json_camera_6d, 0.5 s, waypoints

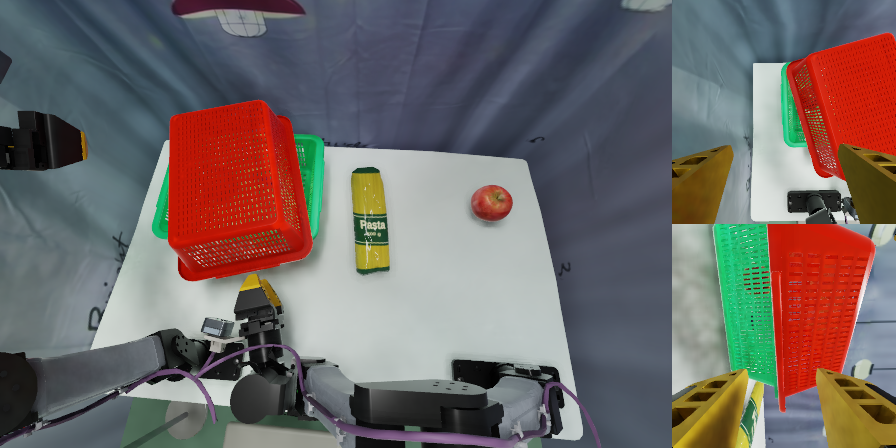R -146 111 499, -22 -92 33, -2 -34 -94, 57. L -388 -105 353, 7 -15 99, 100 5 -6, 92. Camera 612, -3 -34 -94
{"right": {"position": [-0.146, 0.111, 0.499], "rotation": [-0.976, 0.212, -0.057, -0.018, -0.336, -0.942], "gripper": 0.057}, "left": {"position": [-0.388, -0.105, 0.353], "rotation": [0.044, -0.987, -0.156, 0.997, 0.054, -0.059], "gripper": 0.092}}

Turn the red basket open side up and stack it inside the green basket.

{"right": {"position": [-0.161, 0.081, 0.513], "rotation": [-0.971, 0.235, -0.036, -0.048, -0.342, -0.938], "gripper": 0.026}, "left": {"position": [-0.388, -0.105, 0.353], "rotation": [0.045, -0.987, -0.157, 0.997, 0.054, -0.059], "gripper": 0.093}}
